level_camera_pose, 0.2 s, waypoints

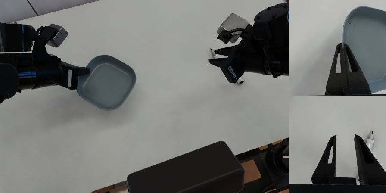R 175 519 272, -49 75 44, 64 -4 77, 27. L -150 547 248, 59 71 39, 79 -40 -46, 3. Camera 650, 0 95 31, 100 0 0
R544630318451575544564496577027 L462637312559571539579460454003

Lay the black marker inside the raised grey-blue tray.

R558640324458575551577499564088 L462637312559571539579460454000
